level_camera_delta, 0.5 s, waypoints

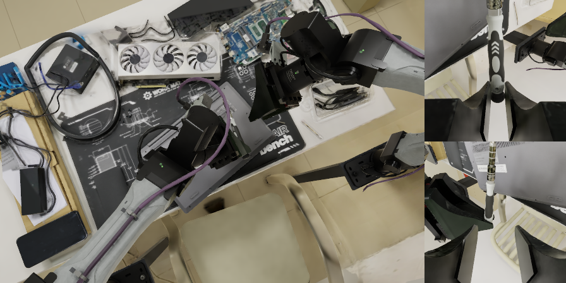R 107 631 186, -68 71 -20, 66 71 26, 48. L 70 668 110, 62 69 37, 64 -72 26, 17. Camera 812, 0 98 19, 100 0 0

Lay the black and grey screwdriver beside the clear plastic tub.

R488502489494498502499 L500496500501500500483
